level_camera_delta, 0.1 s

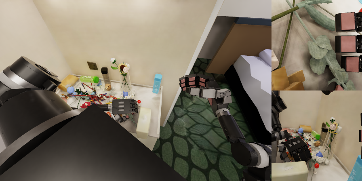R 252 405 370, -59 -54 60, 2 73 68, 83, tips -31 89 164, -3 175 199, -8 200 174, -6 219 146. L -37 796 438, 56 58 -58, -71 -2 -70, 25, tips -22 -99 156, -31 -136 153, -38 -142 118, -39 -158 90. Base. Head 39 49. Camera 819, 0 75 66, 100 0 0

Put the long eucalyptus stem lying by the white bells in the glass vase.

R500500500500500500499t499500500i500500500m500500500r500500500 L500498499496501500499t500500500i500499501m500500500r500499500 B500500500 E500500
